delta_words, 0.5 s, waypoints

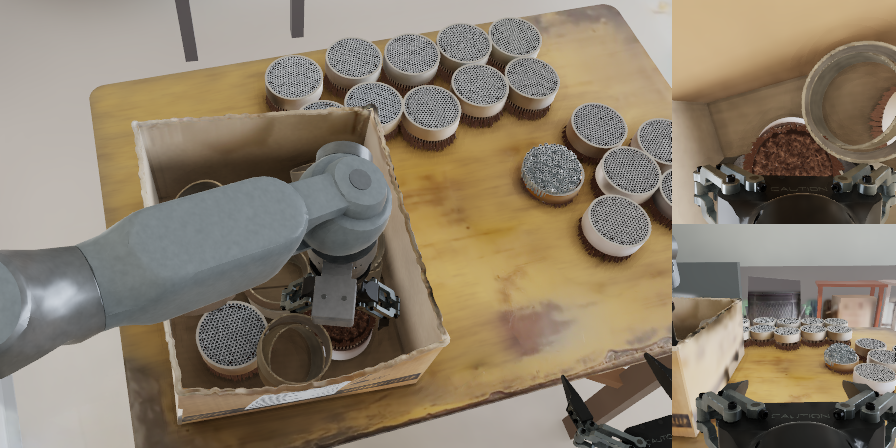R 335 707 254, -25 28 93, 96 -1 27, 101. L 55 850 352, 6 100 -1, -99 6 8, 101. Camera 870, 5 86 51, 100 -6 0

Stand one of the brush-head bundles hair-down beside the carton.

L down 1 tipaway 0 close 51
